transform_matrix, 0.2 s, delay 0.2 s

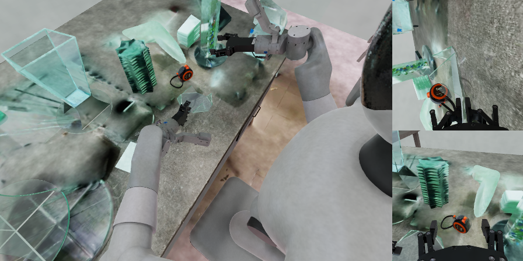R 458 -323 245, 93 25 -29, 26 -96 2, 71. L 455 -139 51, 19 -87 -45, -10 44 -89, 6. Camera 148 207 711, 30 -39 -87, -79 -61 0
right matrix: 0.271 0.263 0.926 0.458 0.092 -0.965 0.247 -0.323 0.958 0.018 -0.286 0.245; gripper: 0.071
left matrix: -0.976 -0.097 0.193 0.455 -0.216 0.444 -0.870 -0.139 -0.002 -0.891 -0.454 0.051; gripper: 0.006

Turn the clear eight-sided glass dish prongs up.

left matrix: -0.977 -0.137 0.165 0.452 -0.214 0.644 -0.735 -0.130 -0.006 -0.753 -0.658 0.034; gripper: 0.020
